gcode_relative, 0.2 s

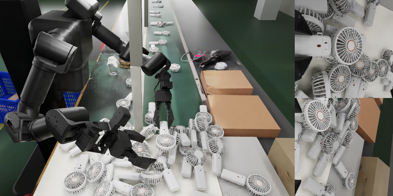R 376 -454 182, 76 30 -58, 36 -93 -1, 108. L 433 -232 107, 2 -70 -71, -100 -3 0, 38. Camera 369 -1012 804, -1 83 -56, 100 1 0

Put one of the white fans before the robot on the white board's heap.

T2 G91 G1 X-0.4 Y-1.0 Z-4.9 A-0.1 B0.1 C0.1 S0.0
